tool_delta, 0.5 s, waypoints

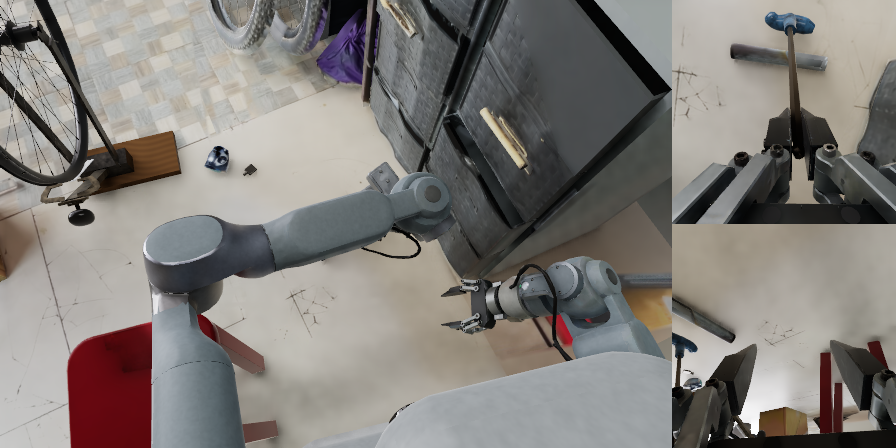R 227 952 195, -54 84 5, -8 1 -100, 59. L 93 936 373, -13 96 24, 79 -5 61, 8. Camera 1194, 0 93 38, 100 0 0

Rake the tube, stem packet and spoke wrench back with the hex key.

R500500500500500500501 L562465518496513508492
